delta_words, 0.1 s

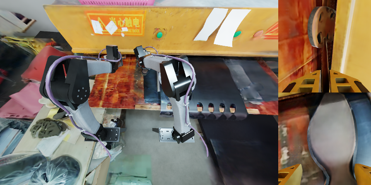R 46 531 497, 15 75 64, 97 2 -25, 65. L -161 462 508, -2 51 86, -3 -86 51, 7. Camera 704, 0 92 40, 100 0 0

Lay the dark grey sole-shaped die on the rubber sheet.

R right 9 down 22 near 11 tipnear 4 ccw 1 tipright 1 open 1 L right 2 up 1 away 1 cw 1 close 7
